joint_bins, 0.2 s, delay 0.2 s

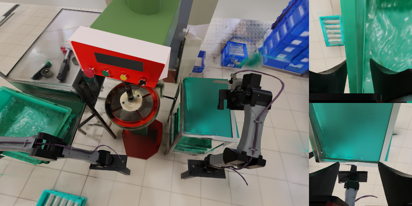R joints -10 85 111 -88 -4 -10, 269 -351 307, 48 0 -88, 2 -100 1, 87. L joints 94 123 135 -71 9 12, -15 796 215, 12 51 -85, 98 -20 2, 46. Camera -126 21 976, 51 2 -86, 6 -100 1

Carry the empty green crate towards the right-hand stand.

128 128 128 128 128 128 255 129 129 130 126 132 128 0
